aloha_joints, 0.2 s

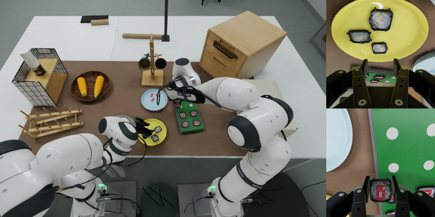R joints 26 8 0 -120 -2 126 25, 495 -122 86, -2 0 -100, 9 -100 0, 37. L joints -21 -20 -39 -159 -108 167 -77, 312 47 80, 34 -55 -76, 86 51 1, 48. Camera -156 -12 1037, 53 -2 -85, -1 -100 2
[-0.368, -0.352, -0.674, -2.767, -1.878, 2.918, -1.353, 0.55, 0.462, 0.134, -0.008, -2.100, -0.032, 2.199, 0.439, 0.42]

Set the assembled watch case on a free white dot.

[-0.343, -0.259, -0.745, -2.696, -2.022, 2.994, -1.264, 0.55, 0.432, 0.157, -0.023, -2.101, -0.053, 2.237, 0.321, 0.00]
